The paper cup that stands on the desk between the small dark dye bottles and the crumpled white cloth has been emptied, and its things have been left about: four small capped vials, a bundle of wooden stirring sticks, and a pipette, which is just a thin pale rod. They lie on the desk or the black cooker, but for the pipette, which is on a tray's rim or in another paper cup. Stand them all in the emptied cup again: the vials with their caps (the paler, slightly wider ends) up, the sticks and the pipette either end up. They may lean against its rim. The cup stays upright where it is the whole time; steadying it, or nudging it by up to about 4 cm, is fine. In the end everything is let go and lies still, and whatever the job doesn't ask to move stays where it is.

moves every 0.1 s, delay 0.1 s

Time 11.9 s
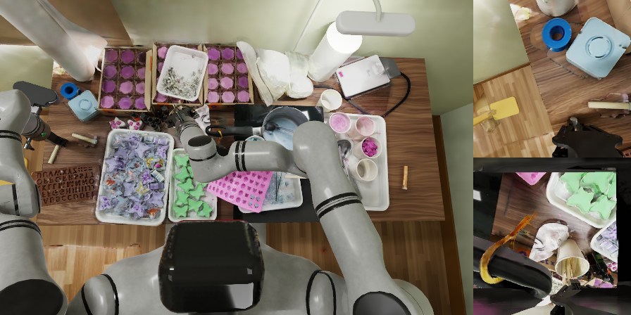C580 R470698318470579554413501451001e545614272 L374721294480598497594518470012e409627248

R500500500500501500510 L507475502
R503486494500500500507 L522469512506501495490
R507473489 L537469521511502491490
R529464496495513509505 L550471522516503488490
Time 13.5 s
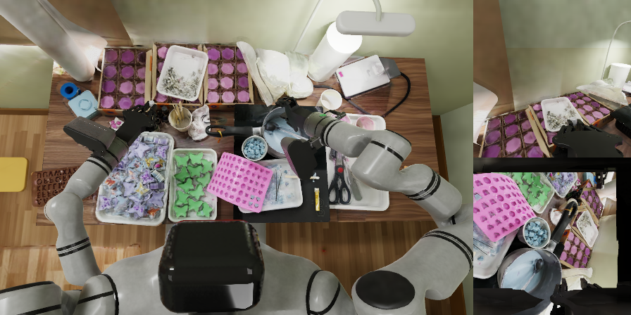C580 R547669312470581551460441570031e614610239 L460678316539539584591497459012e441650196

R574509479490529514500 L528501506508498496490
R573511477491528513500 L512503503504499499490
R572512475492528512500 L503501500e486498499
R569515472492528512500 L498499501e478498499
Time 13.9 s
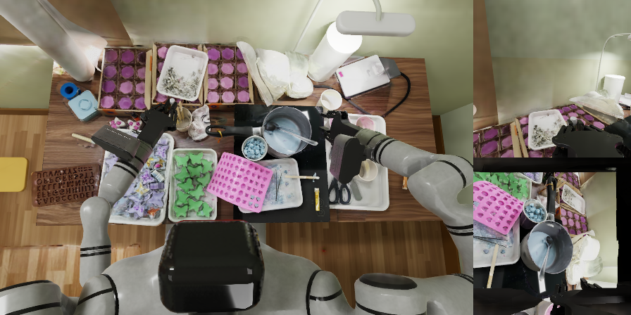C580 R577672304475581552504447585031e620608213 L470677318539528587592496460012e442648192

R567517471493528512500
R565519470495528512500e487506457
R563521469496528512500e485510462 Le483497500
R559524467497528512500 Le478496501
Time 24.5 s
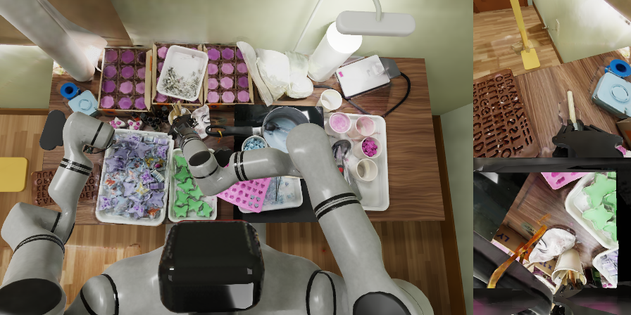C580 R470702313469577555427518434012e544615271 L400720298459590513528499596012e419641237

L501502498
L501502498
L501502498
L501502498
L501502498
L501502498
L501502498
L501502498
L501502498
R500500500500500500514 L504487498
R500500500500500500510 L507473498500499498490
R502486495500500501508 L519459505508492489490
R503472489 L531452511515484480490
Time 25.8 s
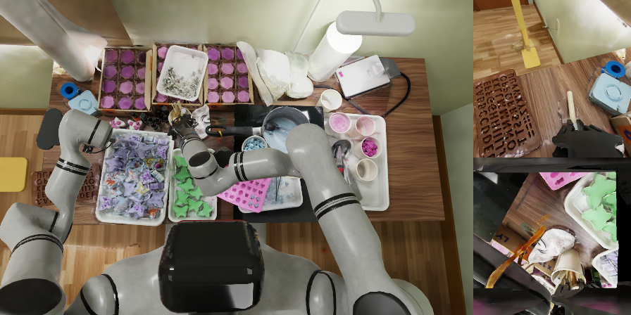C580 R470701311469578555427518434021e545614272 L404713298463592514526496597011e418641236

R508460482489512507500 L540457510517480473490
R511455473477523513500 L546464509517480470490
R518461471472529515505 L552471507515480468490
R525470473470532514505 L555474507514481467490
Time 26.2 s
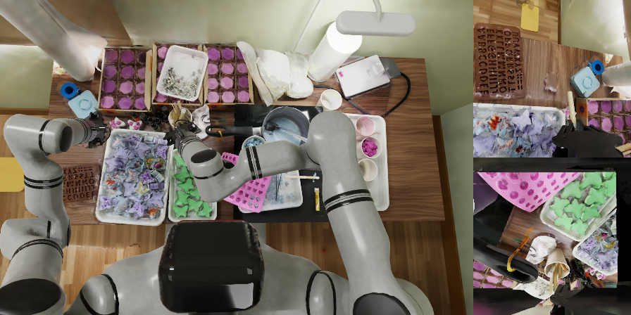C580 R472686301468584544414493450022e551609275 L421695303495595531490469594011e419643232

R533479474469535510507 L558476508513483466490
R537482475469536508500 L559478509512484465490
R543488475470537506505e531510496 L562479510510486463490
R547491477470539504500e533513493 L563480511508488462490e526510472
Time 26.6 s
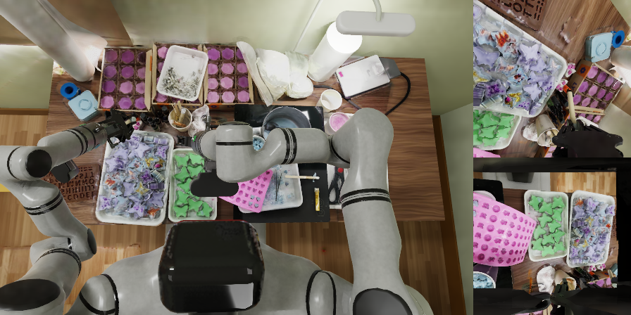C580 R485676289469593519406467509029e562609275 L445685307530581550451468581011e429649224

R553496478471540500500 L564481513506492462490e520506476
R557498480472541498500 L560483514505495464490
R561501482473542496500 L548491514504497472490
R564503483474543494500 L537498512502500480490e501500492
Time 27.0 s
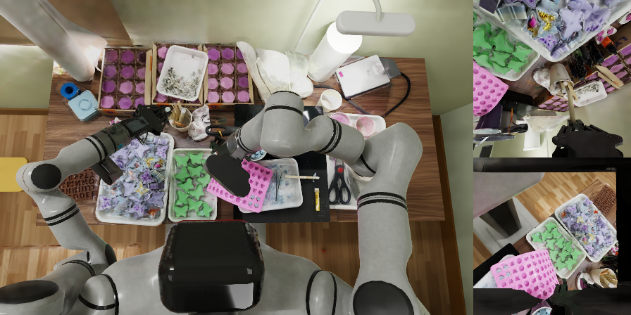C580 R506674279473596496432483572031e576613271 L470678312560553560432494573011e438652216

R566505484475543491500 L516501507501500490490
R567506486476543489500 L502499502
R566508487478544486500 L498500500e486498494
R566509488479545485500 Le481497493
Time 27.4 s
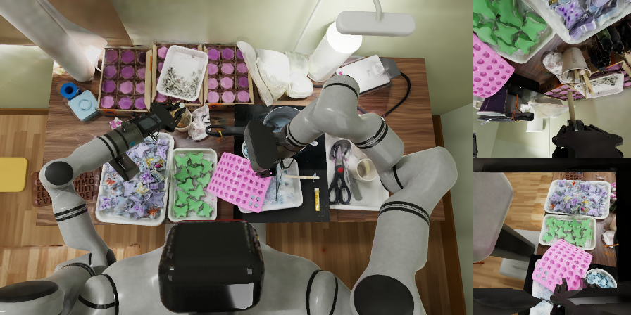C580 R532677272477595478490520597031e591615263 L477677314567544560432502573011e437652214

R563509488480544483500 L496501500
R563509488480544481500 L496501500
R559509489482543480500
R558509489483544479500e520485488 Le482496495
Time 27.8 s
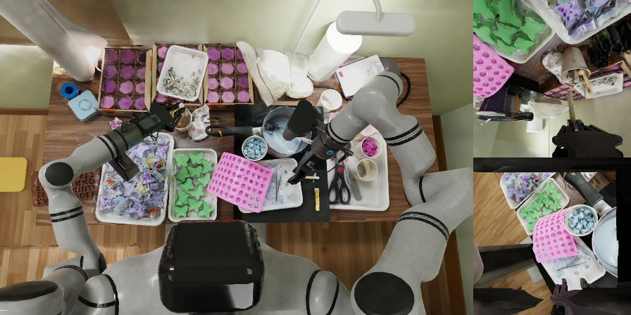C580 R557681267481591463557540572031e602613256 L477677314566544561432502573011e433651213

R553509490484542478500e515484492 Le477494495
R549508492485540477500 L495501500
R535509494489531481500 L496500501
R526510495492523485500 Le486495498
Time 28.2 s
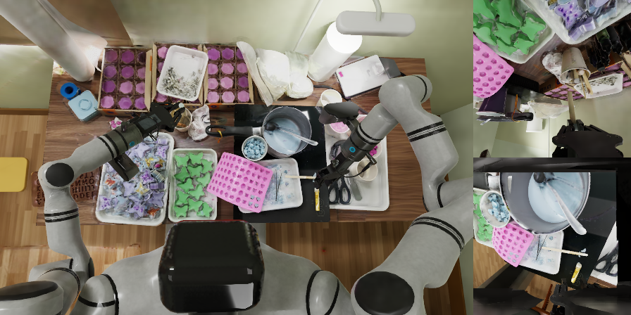C580 R578685262484587453595526516031e607610253 L477677314566544561432502573011e427649211

R512506497496512493500 Le486496498
R503502500499503499500 L497501500
L498501500
hold
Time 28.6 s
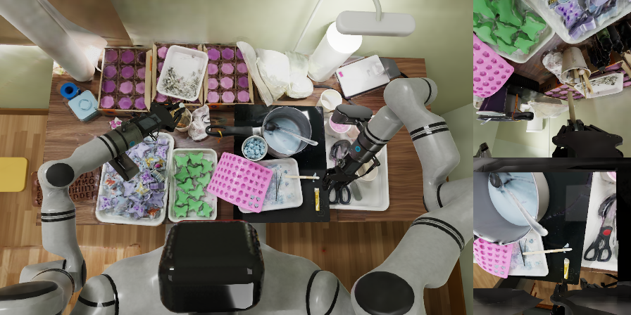C580 R583687261485585450599517500031e607610252 L477677314566544561432502573011e424648211

hold
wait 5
R497513500500499500500 L500504499501495501490
R494526500500498500500 L500508498502490501490
R493533497500498499495 L501516496501490499490e513501475
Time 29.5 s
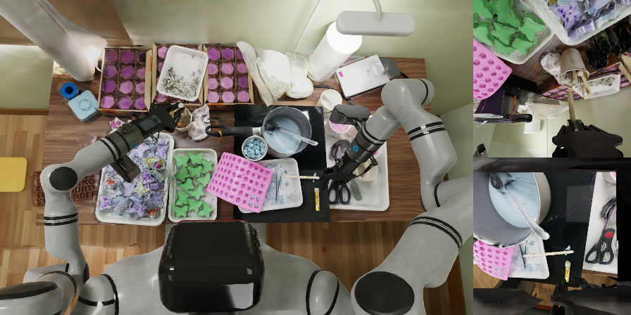C580 R582690261485585450598518501031e606611253 L477679314563544564429500570011e426649208

R493533496500498500495 L500522498501491499490e506498479
R495524493499499500495 L496528498500495500490
R498516492 L497529499
R500510495500500500480 L500528500
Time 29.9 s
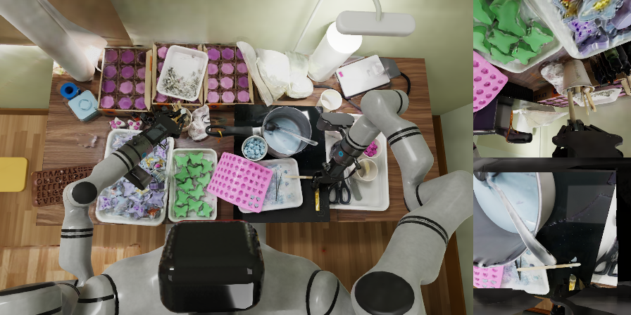C580 R579701260486585450598518503026e602617253 L476688313557543570423499563011e430649201

R500507498500500500481 L502528500e488497504
R501503499500500499490 L502521500e484496505
R501502499 L497516500
R501502499 L499507501
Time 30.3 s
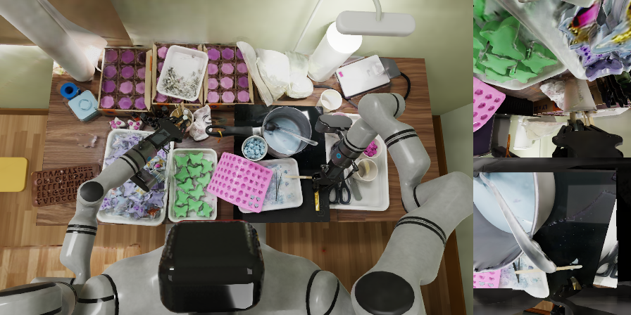C580 R579703259486585450598518503011e602618252 L477699313557543570422500563011e427648202

R501502499 L502501501
R501502499 L501499502
R501502499
R501502499
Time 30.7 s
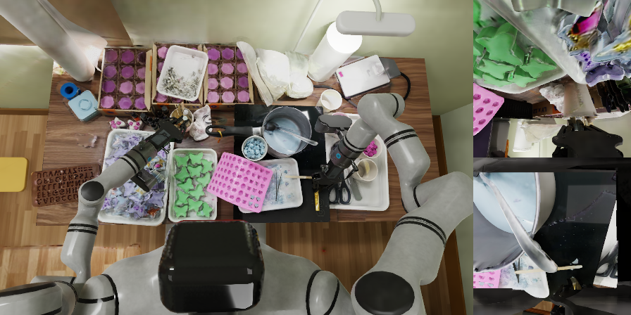C580 R579703259486585450598517503011e602618252 L477700313557543570422500563011e427649203

R501502499
R501502499
R501502499
R501502499
R501502499
R501502499
R501502499
R501502499
R500489502 L500500500500500500514
R498476505501500501490 L500500500500500500511
R478467511505502505490 L496488494500500500508
R459467514508504508490 L492477488e476489486
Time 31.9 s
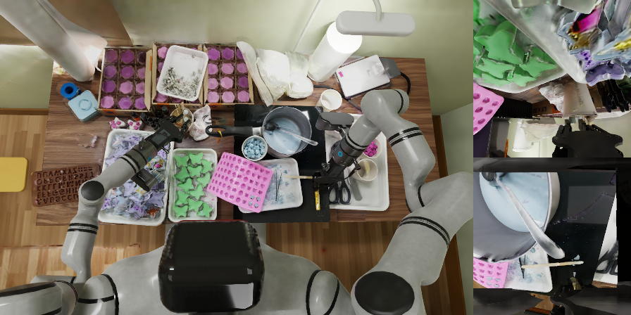C580 R576697261485586452598519502011e603616252 L477699313557542570422500563021e426648202

R446470514510503510490 L470479485499499500508e467483484
R443472514512503509490 L449483486498498499508
R439474516513502509490 L438481488498499500522
R439477516514501508490 L440479488500501501518
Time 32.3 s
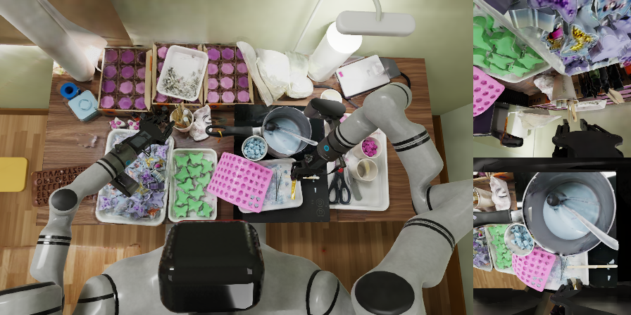C580 R554685268471590467595531500011e605615252 L463689308557542571421503562031e416642197

R437479518515499507490 L440480491501501502525
R436480519516498507490 L444482491500501502517
R435483522518497505490 L456484493500501502516
R436485523519496504490 L468486494500501501508e490492502
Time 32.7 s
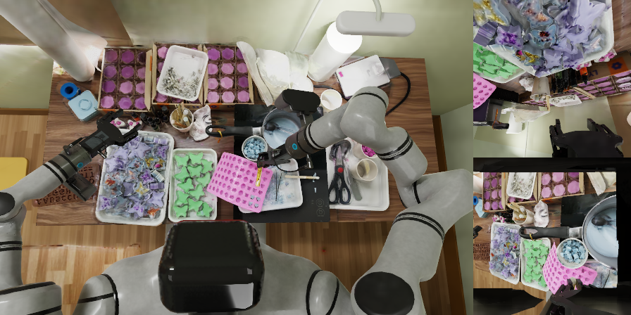C580 R528677276463592487592538507011e598616257 L439681306556542571422500562060e406635196

R436487526521494503490 L485493496e497498501
R436490528522494501490 L497499499
R436493531524492499490 L502501499
R436496533526490498490
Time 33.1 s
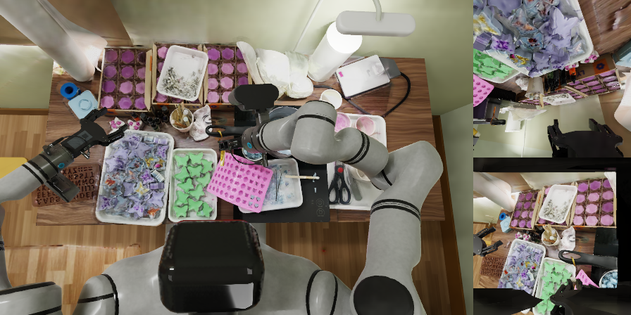C580 R503673288461591513590535524011e583617267 L433678305557542571422500563065e404634196

R439501536528489497490e445504510
R441504538529488495490e447507504
R446510539528487494490
R450513538528487493490
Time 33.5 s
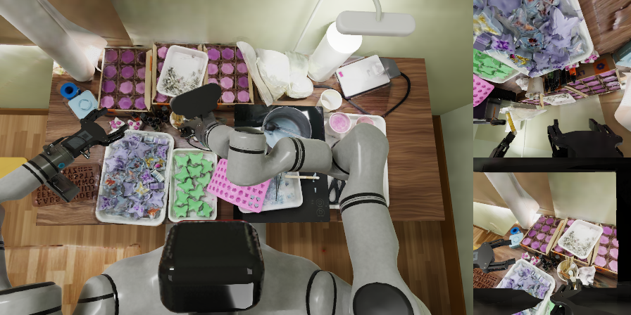C580 R479674305463583542586514549011e562618272 L433678305557542571422500563065e404634196

R466516531522491494490
R474516521516492496490
R489510511508496498490
R496502502e497496502
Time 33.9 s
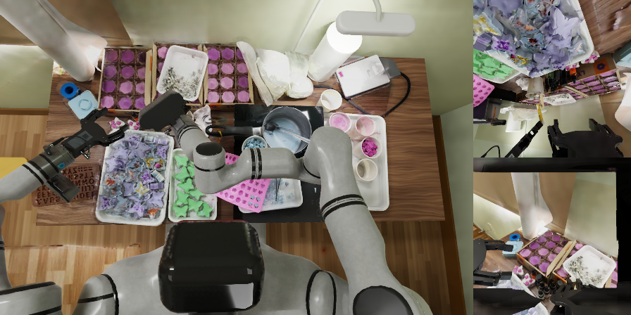C580 R467681316462571559580492560011e551620270 L433678305557542571422500563065e404634196

Re499494503
R502499502
R503499503
R502499502
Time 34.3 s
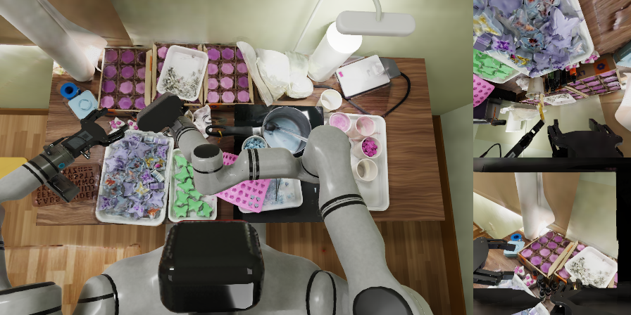C580 R466681316462571559579492561011e550619270 L433678305557542571422500563065e404634196

R502499502
R502500502
R501500502
R501499502
R502499501
R502499501
R502500501
R502500502
R502500502
R503510501501501501490
R504521501501502502490
R504529498
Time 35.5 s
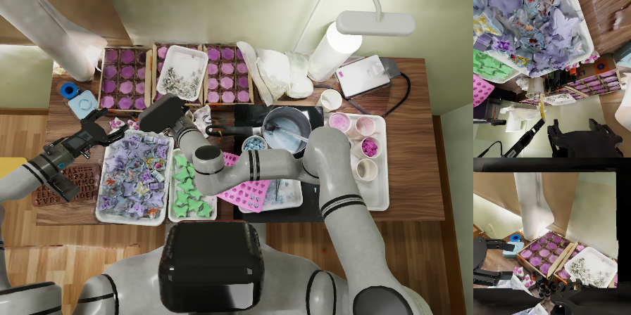C580 R466683317461570561580492560011e551620270 L433678305557542571422500563065e404634196

R502528497e497501499
R501528497e494498501
R500525500
R501520500
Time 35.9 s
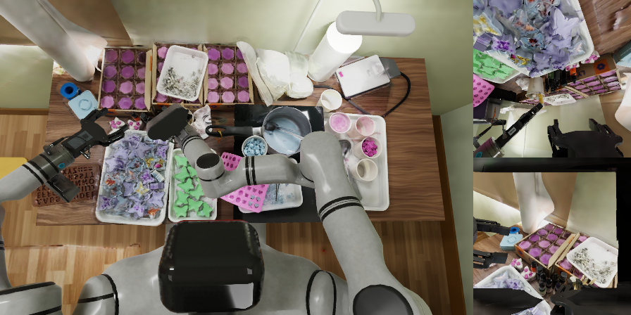C580 R467695316461569561580493559011e550623268 L433678305557542571422500563065e404634196

R500516497
R501508500e495495503
R501503500e496492505
R500498503
